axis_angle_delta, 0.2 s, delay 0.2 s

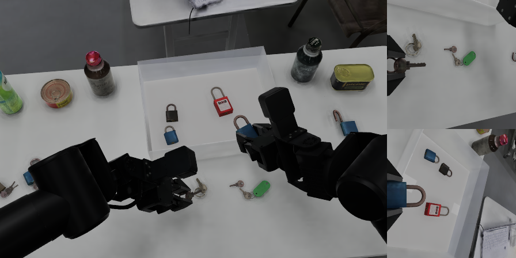R 507 -105 153, 67 30 -68, 42 -91 1, 35. L 411 48 85, 3 -58 -82, -100 -4 -1, 20. Camera 142 55 870, 48 -5 -88, -11 -99 0

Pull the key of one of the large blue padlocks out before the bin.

right position: 6.6 -3.0 -3.7; rotation: -0.13 0.64 -0.75 31.2; gripper: 2.3
left position: 0.1 -3.6 -5.1; rotation: 0.99 0.10 0.01 6.8; gripper: 0.5
